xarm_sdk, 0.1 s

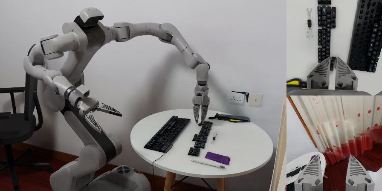R 357 -273 244, 94 -2 -35, -12 -95 -28, 119. L 503 397 30, 1 0 -100, -97 -25 -1, 23. Base. Camera 1195 -1260 842, -52 78 -34, 83 56 0
right.set_servo_cartesian([356.8, -273.3, 244.1, -140.7, -63.4, -43.5])
right.set_gripper_position(842)
left.set_servo_cartesian([502.8, 397.0, 30.4, -179.7, -0.1, -75.6])
left.set_gripper_position(162)
base.move(0.0, 0.0, 0.0)

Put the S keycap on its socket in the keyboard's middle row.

right.set_servo_cartesian([356.8, -273.3, 244.1, -140.5, -63.5, -43.7])
left.set_servo_cartesian([502.4, 397.0, 22.9, -179.7, -0.1, -75.6])
left.set_gripper_position(129)
base.move(-0.3, 0.0, 0.0)
